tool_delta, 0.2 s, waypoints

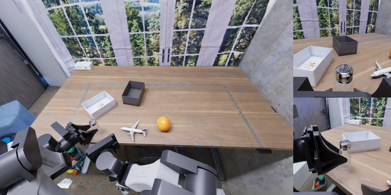R -221 588 260, -59 14 80, 81 -1 59, 74. L -288 582 338, 55 4 83, 83 -3 -55, 41. Camera 637, -1 72 69, 100 1 0

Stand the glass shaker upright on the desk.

R500500500500500500501 L495501501500499498489
